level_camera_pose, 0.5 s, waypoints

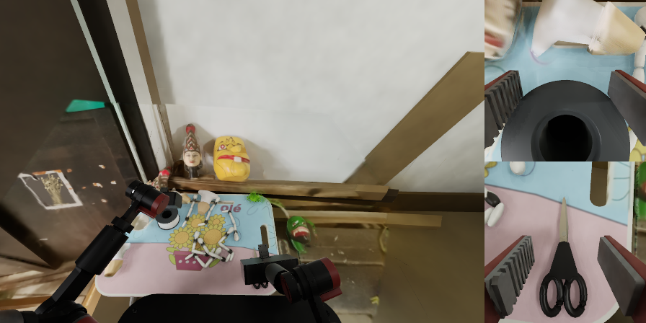R 82 673 298, -8 84 54, 99 0 14, 45. L -267 683 515, 0 87 50, 100 -1 1, 62. Base. Camera 739, 2 65 76, 100 -4 0
R520668325492584554599500514045 L433671379500587550600499501062 B500500500

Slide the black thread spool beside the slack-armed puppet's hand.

R520668325492584554599500514046 L432671372489587548598500522061
